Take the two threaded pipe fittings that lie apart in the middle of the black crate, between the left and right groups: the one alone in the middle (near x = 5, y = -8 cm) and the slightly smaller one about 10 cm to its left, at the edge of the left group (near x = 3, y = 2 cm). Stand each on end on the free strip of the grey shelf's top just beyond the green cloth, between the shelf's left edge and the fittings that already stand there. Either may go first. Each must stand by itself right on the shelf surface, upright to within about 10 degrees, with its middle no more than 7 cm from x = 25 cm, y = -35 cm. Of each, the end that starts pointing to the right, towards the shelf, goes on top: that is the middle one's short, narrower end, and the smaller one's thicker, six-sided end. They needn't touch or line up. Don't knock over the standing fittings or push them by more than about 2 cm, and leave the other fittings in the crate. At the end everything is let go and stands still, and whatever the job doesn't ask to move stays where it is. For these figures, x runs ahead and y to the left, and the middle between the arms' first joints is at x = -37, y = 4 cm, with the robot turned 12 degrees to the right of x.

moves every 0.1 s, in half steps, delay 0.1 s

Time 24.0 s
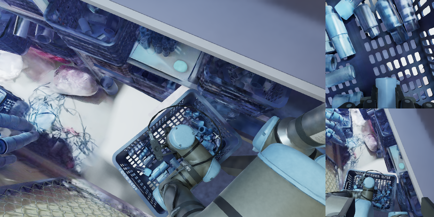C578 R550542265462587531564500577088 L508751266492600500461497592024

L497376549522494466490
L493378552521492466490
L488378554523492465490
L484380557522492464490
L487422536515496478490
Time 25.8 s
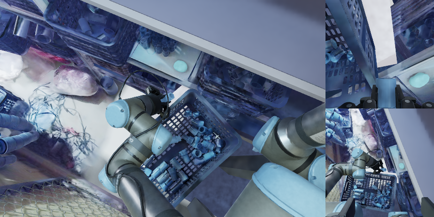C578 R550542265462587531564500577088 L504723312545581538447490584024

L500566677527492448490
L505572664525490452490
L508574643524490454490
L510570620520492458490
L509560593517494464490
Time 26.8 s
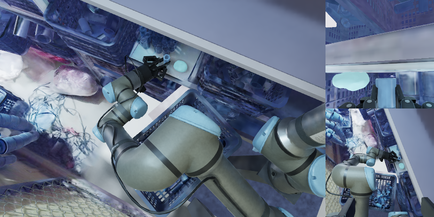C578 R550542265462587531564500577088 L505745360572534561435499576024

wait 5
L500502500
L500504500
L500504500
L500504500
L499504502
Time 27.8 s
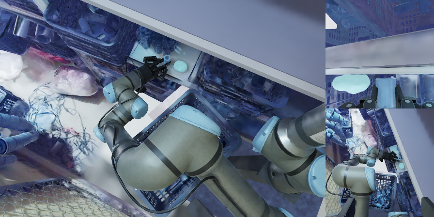C578 R550542265462587531564500577088 L505746360572534561435499576024

L499504502
L499504502
L498504499
L498504499
L498502499
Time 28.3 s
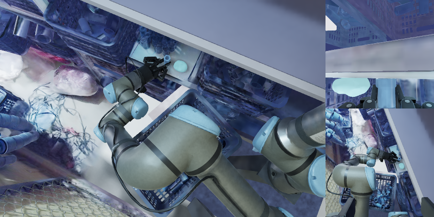C578 R550542265462587531564500577088 L505747360572534561435499576024

L497502501
L497504501
L500500500
L500500500
L501498498
L500496500
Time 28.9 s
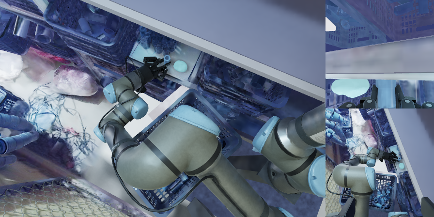C578 R550542265462587531564500577088 L505747360572534561435499576024

hold
L500496500500500500522
L500496500500500500522
L500496500500500500522
L499496502500500500513
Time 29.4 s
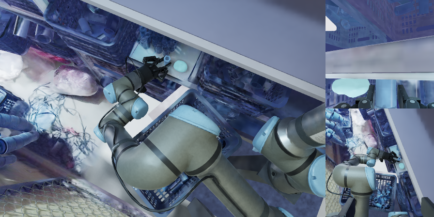C578 R550542265462587531564500577088 L505747360572534561435499576040

hold
hold
L490490493
L479480483
L453456460
L433440444
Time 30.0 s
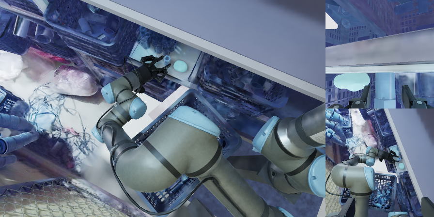C578 R550542265462587531564500577088 L503744359572534561435500576046

L419424433
L419424433
L448452456
L476480480
hold
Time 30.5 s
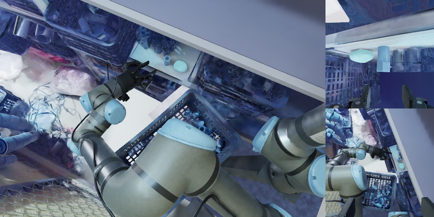C578 R550542265462587531564500577088 L489731346572534561435499576046

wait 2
L505498494499502502500
L524490474495506511500
L549480443490512522500
L572468412482518534500
L582464386478522543500
L587466362474520550500
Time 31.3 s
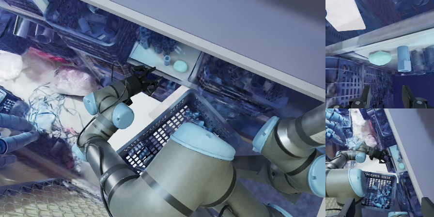C578 R550542265462587531564500577088 L497727335570549552442496581047

L583472347474518556500
L578476335473514558500
L564480336473510558500
L552484343477504553500
L538488363480502546500
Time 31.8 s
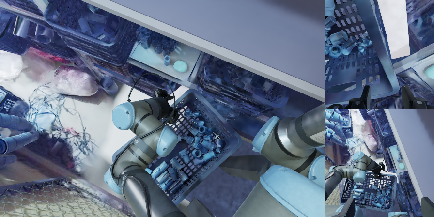C578 R550542265462587531564500577088 L514722300546583531455492589047

L527492391485500537500
L516496433491500524500
L508498468497500512500
L503500493
hold
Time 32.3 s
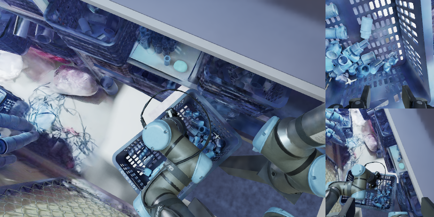C578 R550542265462587531564500577088 L519720282527594523457490590047

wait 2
L501510498497500501500
L499534493491504509500
L497570488483508518500
L495602482477512531500
L495620478473512538500
L494624475472514544500
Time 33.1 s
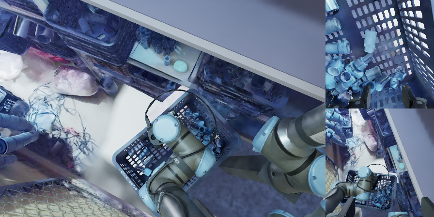C578 R550542265462587531564500577088 L518733280515598512463494593047

L493620472473514547500
L493606472474512550500
L494588471480510548500
L496566476484510543500
L496548480491508533500
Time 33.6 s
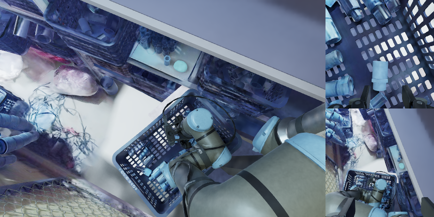C578 R550542265462587531564500577088 L517757274478597493472500596047

L500528487494504522500
L502512492498502510500
L502502496
hold
hold
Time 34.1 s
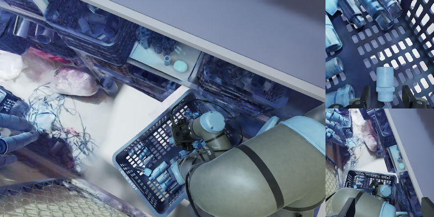C578 R550542265462587531564500577088 L516762272465593491476500597047

hold
L496510498
L492518498
L490524498
L490520498500502500500
L490518498
L492516498
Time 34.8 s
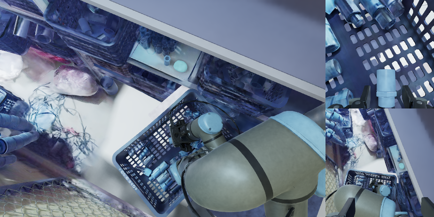C578 R550542265462587531564500577088 L515766271465593491476501597047

L494516499
L494514499
L494514499
L494512499
L496510500
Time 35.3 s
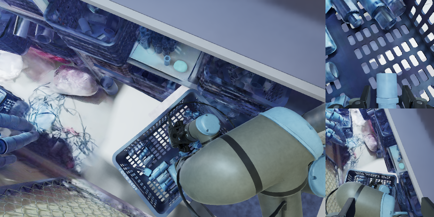C578 R550542265462587531564500577088 L514769271465593491477501597047

L496508500
L497508501
L496508500
L496508500
L496506500
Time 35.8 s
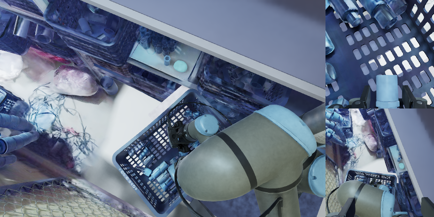C578 R550542265462587531564500577088 L513771271465593491477501597047

L497506501
L497506501
L497506501
L497506501
L497506501
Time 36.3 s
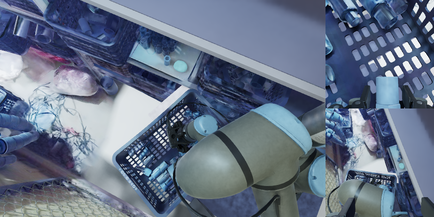C578 R550542265462587531564500577088 L513772271465593491477501597047

L497506501
L497506501
L497506501
L497506501
L497504501502500501460
